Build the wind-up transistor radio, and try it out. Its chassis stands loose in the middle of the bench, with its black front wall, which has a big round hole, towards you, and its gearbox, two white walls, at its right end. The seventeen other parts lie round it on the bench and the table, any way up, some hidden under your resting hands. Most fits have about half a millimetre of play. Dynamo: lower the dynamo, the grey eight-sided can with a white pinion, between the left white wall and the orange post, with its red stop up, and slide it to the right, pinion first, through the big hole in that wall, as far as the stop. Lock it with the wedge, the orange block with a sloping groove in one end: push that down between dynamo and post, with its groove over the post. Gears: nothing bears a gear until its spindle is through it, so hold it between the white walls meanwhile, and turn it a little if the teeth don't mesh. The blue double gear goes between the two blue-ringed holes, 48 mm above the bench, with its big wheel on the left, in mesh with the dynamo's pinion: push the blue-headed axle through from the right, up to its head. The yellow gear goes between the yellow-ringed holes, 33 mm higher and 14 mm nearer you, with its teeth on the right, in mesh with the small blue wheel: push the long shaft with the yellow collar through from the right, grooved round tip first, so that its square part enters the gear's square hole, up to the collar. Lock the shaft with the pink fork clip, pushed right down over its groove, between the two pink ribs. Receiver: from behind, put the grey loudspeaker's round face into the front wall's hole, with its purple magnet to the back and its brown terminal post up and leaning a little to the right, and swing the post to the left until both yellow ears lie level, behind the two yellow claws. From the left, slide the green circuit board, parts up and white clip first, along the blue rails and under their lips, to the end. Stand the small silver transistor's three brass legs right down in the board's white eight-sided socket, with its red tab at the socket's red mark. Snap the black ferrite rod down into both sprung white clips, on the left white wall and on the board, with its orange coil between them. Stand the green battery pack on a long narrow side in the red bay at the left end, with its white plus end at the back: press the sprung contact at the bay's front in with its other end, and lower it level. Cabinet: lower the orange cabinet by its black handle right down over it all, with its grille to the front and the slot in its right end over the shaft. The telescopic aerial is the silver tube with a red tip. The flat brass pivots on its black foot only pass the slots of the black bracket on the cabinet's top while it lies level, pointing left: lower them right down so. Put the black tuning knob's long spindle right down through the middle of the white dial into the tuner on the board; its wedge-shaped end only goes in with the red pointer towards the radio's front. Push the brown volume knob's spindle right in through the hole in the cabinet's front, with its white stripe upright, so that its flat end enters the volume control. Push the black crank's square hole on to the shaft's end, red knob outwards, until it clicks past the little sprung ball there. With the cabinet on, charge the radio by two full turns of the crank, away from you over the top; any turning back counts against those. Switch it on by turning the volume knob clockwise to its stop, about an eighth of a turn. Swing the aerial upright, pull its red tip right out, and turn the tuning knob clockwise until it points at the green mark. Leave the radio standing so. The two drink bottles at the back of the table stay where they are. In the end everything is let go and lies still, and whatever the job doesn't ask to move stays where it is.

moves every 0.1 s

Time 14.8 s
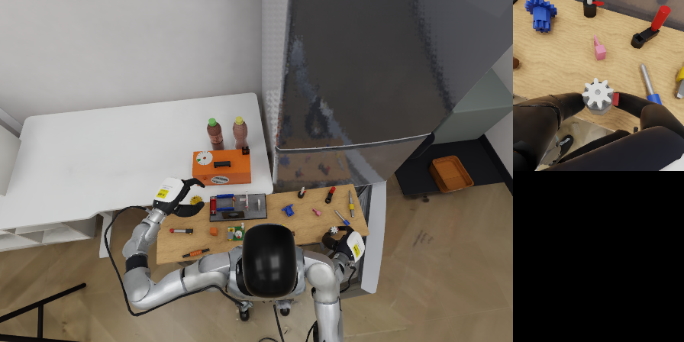C562 R574765319469569566588494547029e551716236 L452725342576561522506459591048e427696263

R494493504504491497490 L521504507495511497500
R490492507506489497490 L521509503493511496500
R486491508507486497490 L527510503493514496500
R481488511509482496490 L535509505493519496500
R479487512510481496490 L537515500490519496500
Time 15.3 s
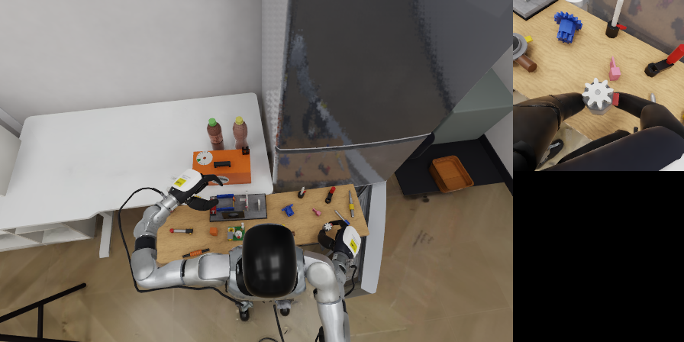C562 R568762323458564564575485564029e555713235 L466728344582558498527466590048e426702276

R487491508507488497490 L523512499492513497500
R485492508507488497490 L524511497492513497500
R483491509508486497490 L528508498493515497500
R485493508506488497490 L524503500496512497500
R482493507507487498490 L524505497495513497500
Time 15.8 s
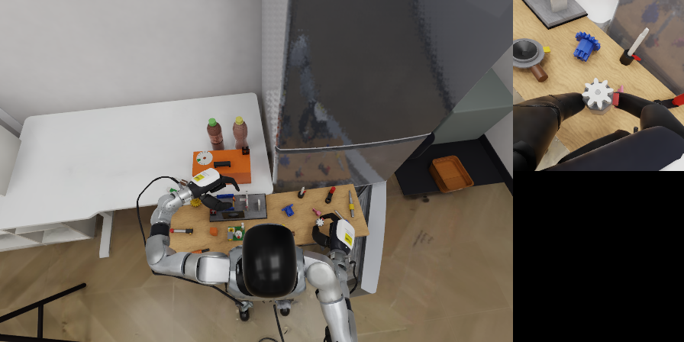C562 R561759326449561561560474576029e559712236 L477734343581552473545475586048e431710288

R480492509508486498490 L528506495494516497500
R483494507506488498490 L525502498496514497500
R481493507506488498490 L523505495496514498500
R479492507508486498490 L526507492495516497500
R483494506506488499490 L523503494496513497500
